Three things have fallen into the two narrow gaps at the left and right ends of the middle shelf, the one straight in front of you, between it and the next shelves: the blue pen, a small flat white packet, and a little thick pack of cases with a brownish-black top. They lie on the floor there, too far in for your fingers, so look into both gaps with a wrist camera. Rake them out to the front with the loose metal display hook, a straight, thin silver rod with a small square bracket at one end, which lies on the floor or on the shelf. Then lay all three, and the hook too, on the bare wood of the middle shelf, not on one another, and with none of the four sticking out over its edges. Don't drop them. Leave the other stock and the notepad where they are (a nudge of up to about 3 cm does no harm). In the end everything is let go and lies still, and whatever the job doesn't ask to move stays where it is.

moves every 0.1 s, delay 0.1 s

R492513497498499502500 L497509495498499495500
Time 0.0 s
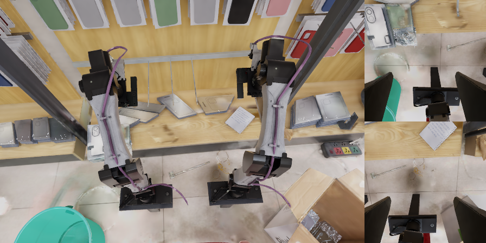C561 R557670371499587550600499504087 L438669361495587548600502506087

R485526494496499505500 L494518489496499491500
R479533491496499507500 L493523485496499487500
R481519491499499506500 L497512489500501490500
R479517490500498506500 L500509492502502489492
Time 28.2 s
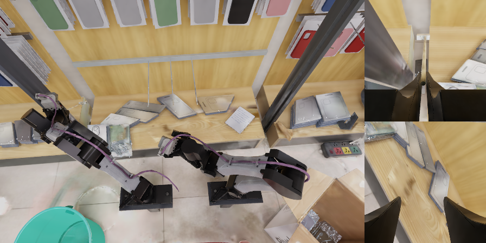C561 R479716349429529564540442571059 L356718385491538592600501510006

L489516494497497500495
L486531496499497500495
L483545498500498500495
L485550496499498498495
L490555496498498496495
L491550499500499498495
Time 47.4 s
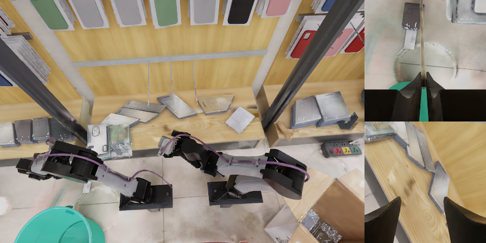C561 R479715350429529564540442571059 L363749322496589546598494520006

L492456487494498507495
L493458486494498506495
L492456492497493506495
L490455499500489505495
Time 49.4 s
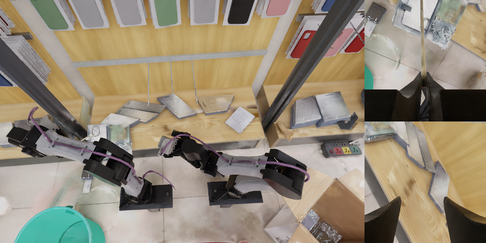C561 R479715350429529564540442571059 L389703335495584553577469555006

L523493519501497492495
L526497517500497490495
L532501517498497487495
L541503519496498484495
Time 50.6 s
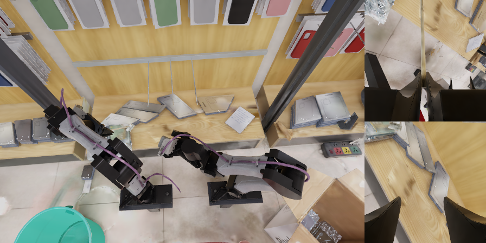C561 R479715350429529564540442571059 L421702349526583548558446561005

L542509508489498484495
L538509506489499486495
L539509505487499486495
L541509504486499485495
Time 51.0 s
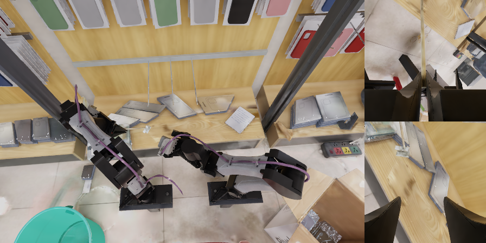C561 R479715350429529564540442571059 L435704352541582540549443566005

L536510503487499487495
L537511502485498486495
L539512501483498486495
L533512501484499488495
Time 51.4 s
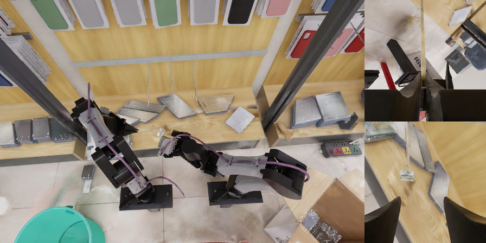C561 R479715350429529564540442571059 L446706352550580533542444572005

L534513500482498487495
L538515499480498486495
L532513499482499489495
R487494497495506502500 L518510501488499493495
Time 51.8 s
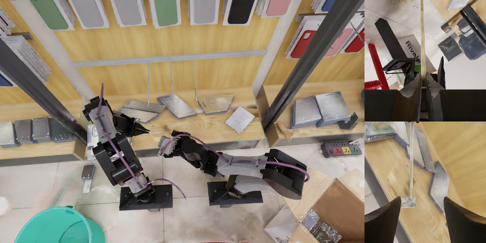C561 R479715350429529564540442571059 L458708352561577521535450579005

R474488495490512503500 L506507503493499497495
R475485497491513505500 L503508502494500498495
R479484507495514509500 L502508501495501499495
R483493513496513507500 L502508501495501499495
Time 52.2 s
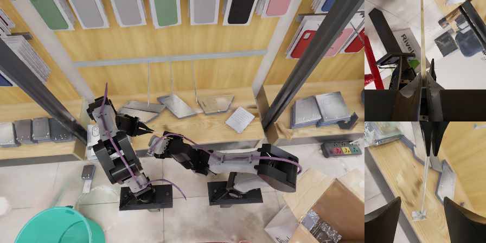C561 R472714347433535565543447573059 L460708352563575520531452582005

R482501517497509504500 L502508501496501499495
R483500517498506504500 L502508501496502499495
R486499517499504504500 L502509501496502499495
R492497513500503503500 L502509501496502499495
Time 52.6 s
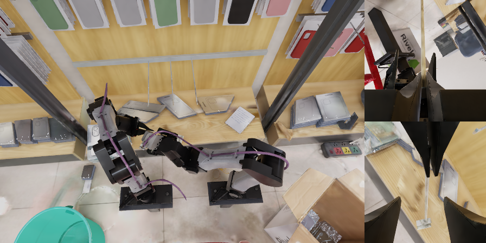C561 R466716352437535569549450571059 L460708352563575520531453583005

R492498511500502503500 L502509501496502499495
R491497509500501503500 L502509501496502499495
R490498510 L502509501496502500495
R491498509 L502507501496501500495
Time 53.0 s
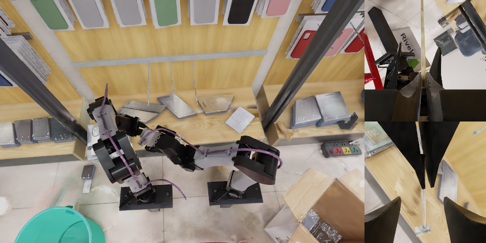C561 R464716354438535570551450570059 L460709352564575518531454583005

R491498509 L501504500
R491498509 L500503500
R491498508 L500504500
R493497506 L499504500
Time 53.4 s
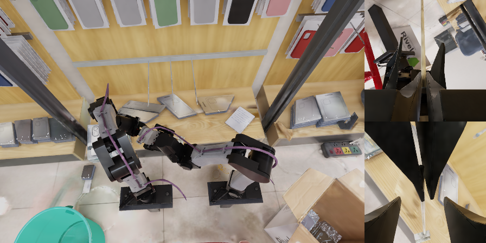C561 R463717356438535571552450570059 L461709352564575517530455584005

R494495504 L499504500
R495494504 L500504500
R496494504 L499504500
R496495504 L500504500
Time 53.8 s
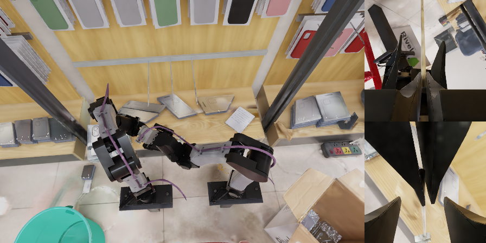C561 R462718357438535570552451570059 L461709352564575517530455584005

R497496503 L499504500
R497496503 L500504500
R496496503 L499504500
R497496503 L500504500
R496496503 L500504500
R496496503 L500504500
R496496503 L500504500
R497496503 L500504500
R497495503 L499503500
R497496503 L499502499
R497496503 L499502499
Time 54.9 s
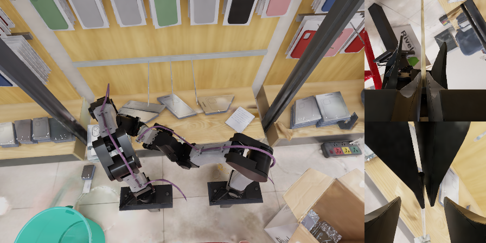C561 R462717357438534570552451570059 L461710352565574516530455584005

R498497502 L498502500
R498497502 L499501500
R498498502 L499501499
R498497502 L499501499
R498498502 L498501500
R498497502 L498501500
R498497502 L498501500
R498497502 L498502500
R498497502 L498502500
R498497502
R498498502
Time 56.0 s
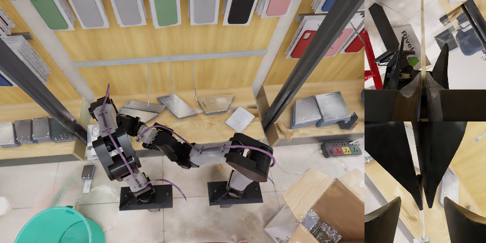C561 R461717357438534570552451570059 L461710352565575516531456584005

hold
hold
hold
hold
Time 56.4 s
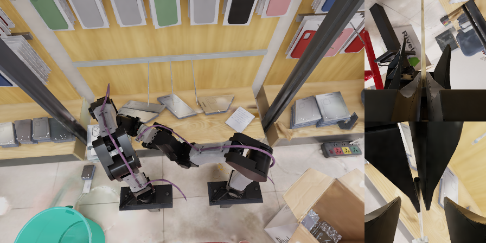C561 R461716357438534571552451570059 L461710352564575515531456584005

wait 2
R503505500
R506510500
R509514499
R512519497499500497500
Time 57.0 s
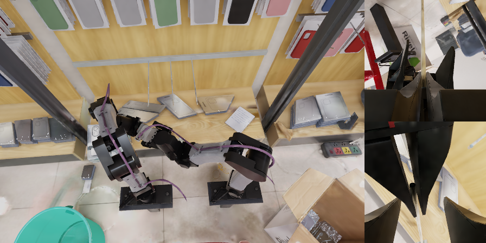C561 R460715358437530571554452569059 L461710352564575515531456584005

R514524495498499495500
R514525495498499495500
R514525495498499495500
R514525495498499495500
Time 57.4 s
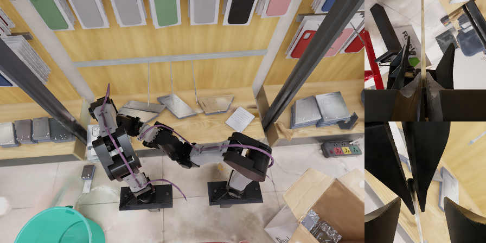C561 R461717359436530571555453569059 L461710352564575515531456584005

R514524495498500495500
R513521495498500495500
R511518495498500495500
R511516495499500495460
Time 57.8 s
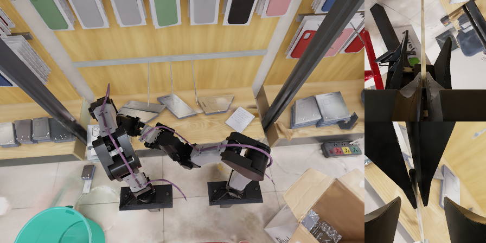C561 R462719359436530571554453569059 L461710352564575515531456584005

R510516495499500496460
R510516495499500496460
R511517495498500495480
R512516497499501495492
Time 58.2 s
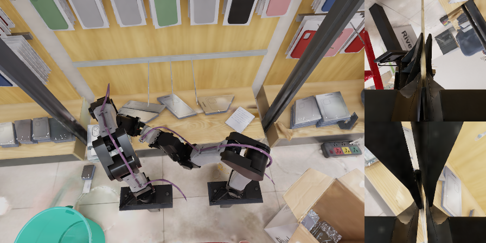C561 R461719358435530569553452570007 L461710352564575516531456584006

R514514498498503497495
R514514498498503497495
R514514498498503497495
R514514498498503497495
R514514498498503497495
R514514498498503497495
R514514498498503497495
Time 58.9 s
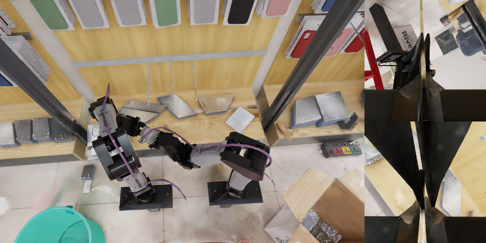C561 R461719358434530569551452571006 L461710352564575515531456584006

R513514498498503497495
R512513499498503497495
R512513499498503497495
R512513499498503497495
R512512499498503496495 L500499501501500500540
R512512499498503496495 L500499501501500500540
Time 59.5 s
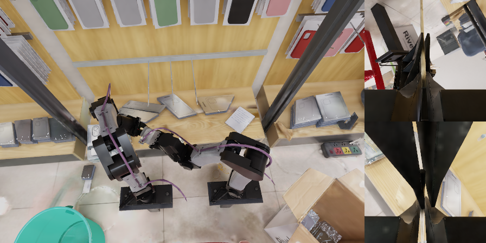C561 R462721358434531569551452571006 L461710352564575514532457584016

R510509499498503497495 L500498500501500500540
R504502500 L500498500501500500516
R503501499 L499499500501500500510
R503501499 L499499501
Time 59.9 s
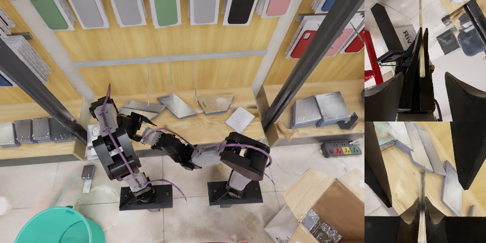C561 R464723358436534569551451571006 L461710352564575514532457584058

R503501500
R503501499
R503501499
R503501499
R503501499
R503501499
R502500499
R498496497502494504495 L498508503498501495500
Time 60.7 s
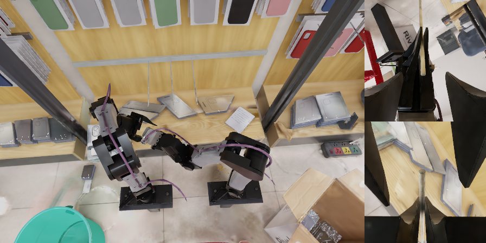C561 R465723358437534570552451570006 L461710352564575514532456584059

R495492496503488508495 L497517506496503491500
R492489494504482510495 L497523508494505488500
R488486491505478510495 L498522508495506486500
R485484488506475511495 L501518508498506486500
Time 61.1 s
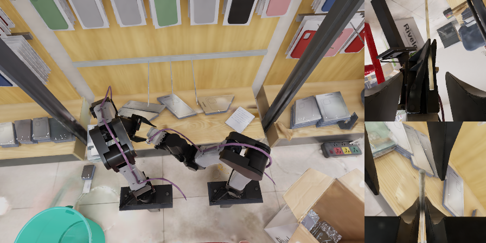C561 R465722358429526565551455573006 L460718354572569506531460586059

R483483486506474511495 L504516506498505485500
R484486485506474509495 L509513504499505485500
R485491484505476507495 L511510504499504486500
R487497484504479505495 L511506503500504488500
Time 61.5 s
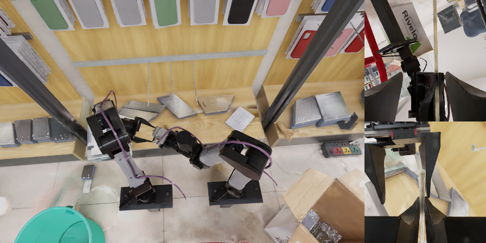C561 R463715357415510551543458580006 L461724355581558500530459586059

R488501485503482503495 L511504504500503490500
R490501487503484502495 L512503504500503492500
R492500489503486502495 L512503503499503492500
R493499490503487502495 L512503503499503492500
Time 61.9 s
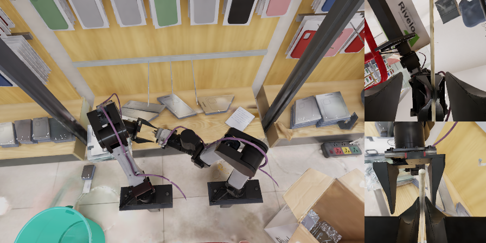C561 R461715355409505541535459584006 L462726356585552498529456585059

R493499490503488502495 L512504503499502493500
R493499491502489502495 L512503503499502493500
R494500492502491501495 L509501502499502495500
R495501493501493501495 L507500501499501496500
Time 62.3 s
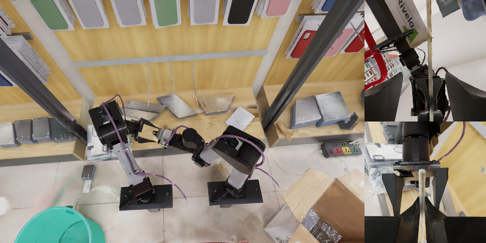C561 R460714354406502535531458586006 L464728357588548496528455585059

R496500494501495500495 L506498500499501497500
R497501495501496500495 L506498500
R497501496501496500495 L506498500
R497501496501496500495 L506499500
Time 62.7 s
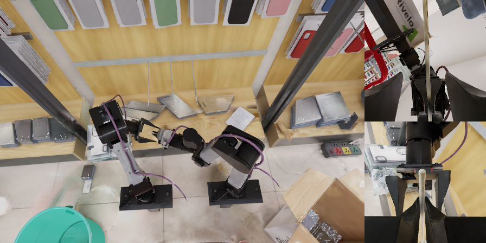C561 R459714353406502533529458586006 L464728357588547497528454584059

R498501496501496500495 L506499500
R498501496501497500495 L505499500
R498501497501497500495 L504499500
R498501497501497500495 L503499500
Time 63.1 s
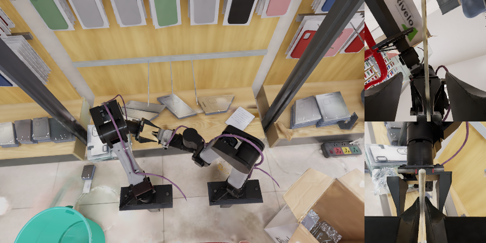C561 R460714353405502532529458586006 L465728357589546496528454584059

R497500497501497500495 L503499499
R497500497501497500495 L503499499
R497500497501497500495 L503499499
R497500497501497500495 L503499499
R497500497501497500495 L504499499
R498500497501497500495 L503500500
R498499498 L502500500
R499499499
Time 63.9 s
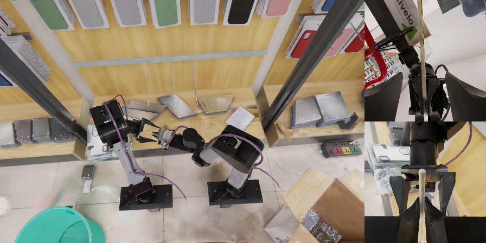C561 R459715352405502530527458587006 L465728357589545496528454585059

hold
hold
hold
hold
hold
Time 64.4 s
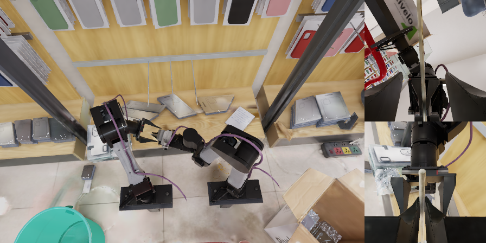C561 R459714352405502530526458587006 L465728357589545495527455585059

hold
L504501499
L507502498
L509503497
L509503495
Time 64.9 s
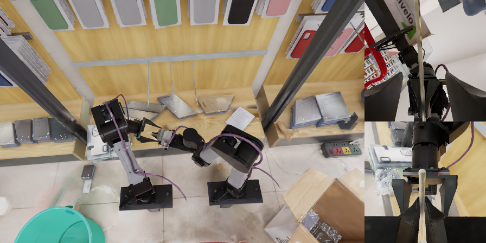C561 R459714352404502530526458587006 L467728357589545495528454584059

L509503494
L509502494
L507500495
L505498496
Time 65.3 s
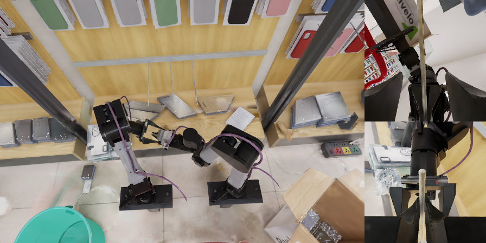C561 R459714352405502530526458587006 L469730356589544494528455585059

L502497498
L501497498501499501460
L501497498501499501460
L501497498501499501460
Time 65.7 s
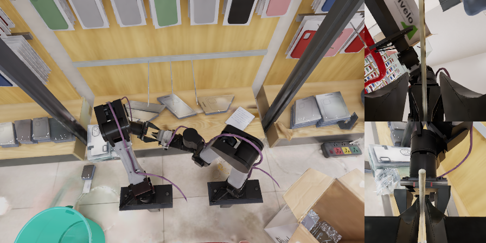C561 R459714352405502530526458587006 L470730356590544494528455585031

L501497498501499501480
L501497498501499502490
L501497497501499502495
L501497497501499501495
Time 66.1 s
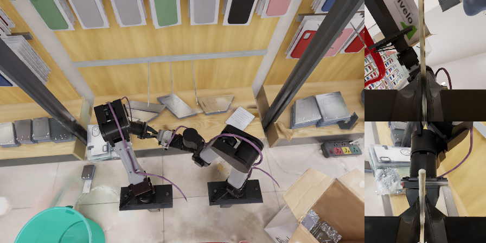C561 R459714352404502529526458587006 L470730356590544494527456585006

L501497497501500501495
L501497497
L501497497
L501497497
L501497497
L501497497
L501498497
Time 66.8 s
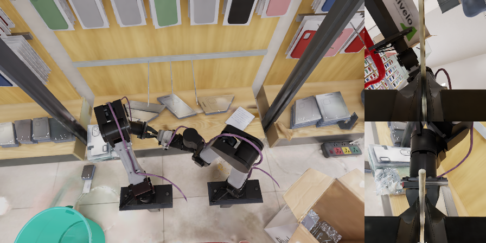C561 R459714352404501529526457587006 L470730356589545495527455585006

L501498497
L501498497
R499500500499500500540 L501498497
R499500500499500500540 L501498497
R499500500500500500533 L500498498
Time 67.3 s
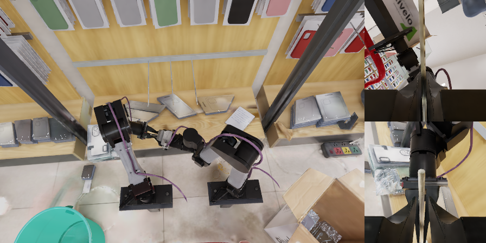C561 R459714352404501529526457586044 L470730356589545495527455585006

R499500499500500500506
hold
hold
hold
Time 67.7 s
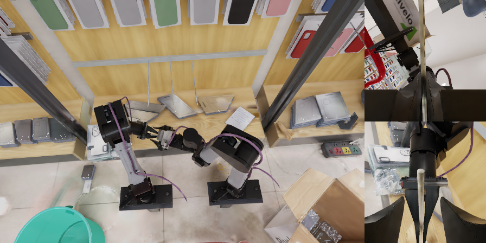C561 R459714352404501529526457586050 L470729356589545495527455585006

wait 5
R505500500499501494500 L499506503502497506495
R509501499498501487500 L499511506504494512495
R512490498501501485500 L498514508503492517495
R511477501505501488500 L499513508500490517495
R512475503507501489500 L500515508498489517495
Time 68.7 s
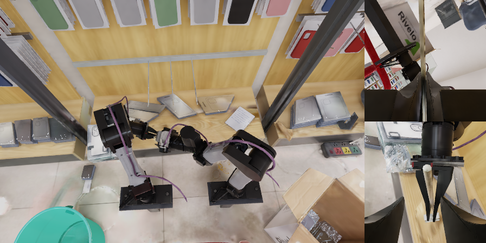C561 R464721350407524529518461590050 L469732358582557504530450581006

R514479503507501487500 L500516507497488518495
R515482503508501487500 L499515507496488517495
R513481504509501490500 L498513506496489515495
R509482505508501492500 L498513505497490513495
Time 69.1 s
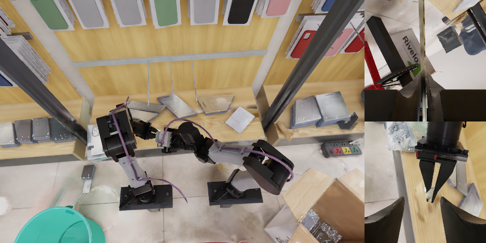C561 R471721349415543530510457590050 L469737360568572514532454583006

R507484505507501494500 L498512504497492511495
R505485505506501496500 L499509504498493509495
R504485503506500497500 L498508504499494507495
R504485503505500497500 L498508504499494507495
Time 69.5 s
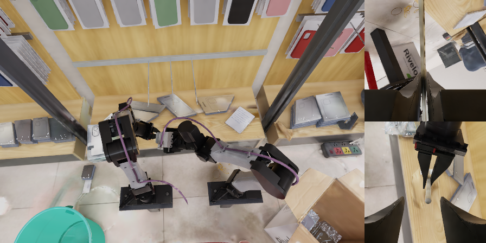C561 R474722350419549533508454589050 L469739361560578517532457585006

R504485502505500497500 L498508504499495507495
R503484502505500497500 L499507505500495507495
R500484503505500499500 L499506504500496505495
R496483503505499502500 L499505503499497503495
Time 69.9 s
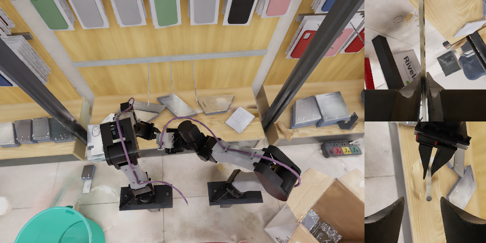C561 R478723350424555534505453588050 L469740362553582520532459586006

R495484502504498503500 L499504503
R495484501503498503500 L499504503
R495484501503498503500 L500503503
R495484501503499503500 L500503503
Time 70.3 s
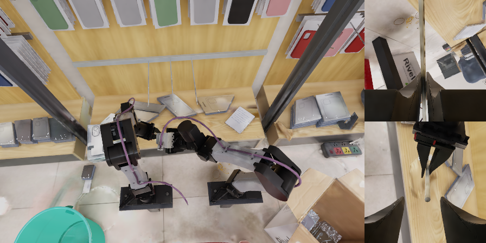C561 R478723350424555535505452588050 L468740362552583519531460586006

R495484501503499503500 L500503503
R495484501503499503500 L500503503
R495484501503498503500 L500503503
R495484501503498503500 L500503503
R495487500503498503500 L500503501
R497490500 L500502500
R497491500 L500502500
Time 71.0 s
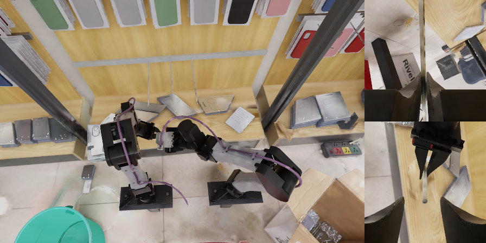C561 R477721350423554535506451587050 L468740362552583520531460586006

R497491499 L500502500
R497491500 L500502500
R497491500 L500502500
R497492500 L500502500
R497492500 L500502500
R497492500 L500502500
R497492499 L500502500
R497491500 L500502499
R497492500
R497493500
R497493499
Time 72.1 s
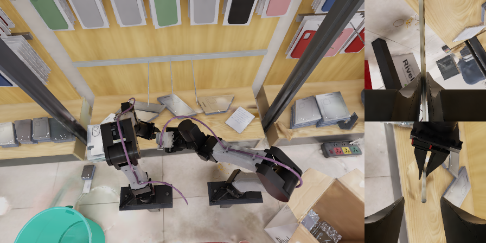C561 R477721350423553535506450587050 L468741362552583520531460586006

R497493499
R495492499
R492491499
R490490499
R489491499
R491495499
R495499500
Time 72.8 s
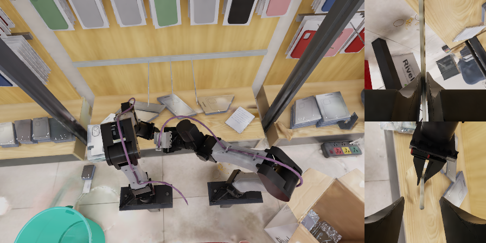C561 R474718350421551535505449586050 L468741362552583520531460587006

R497501500
R498501500
R498501500
R497501500498501500460
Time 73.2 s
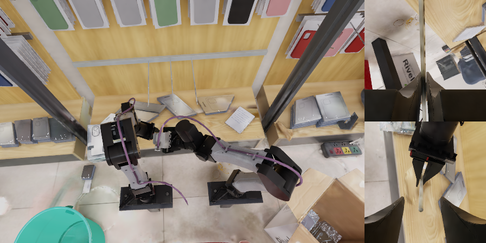C561 R474717350422551535505448585050 L468741362552583520531460587006

R497501500498501500460
R497501499498501500468
R498501499498501500490
R498500501499501500495
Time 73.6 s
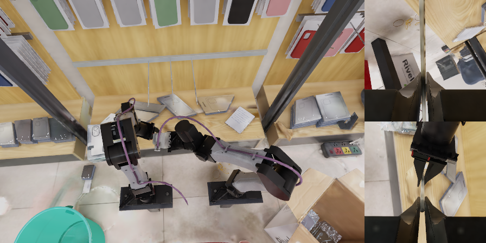C561 R474718349422551535505449586006 L468741362552583520530460587006

R498500501499501500495
R498500501499501500495
R498500501
R498500501
R498500501
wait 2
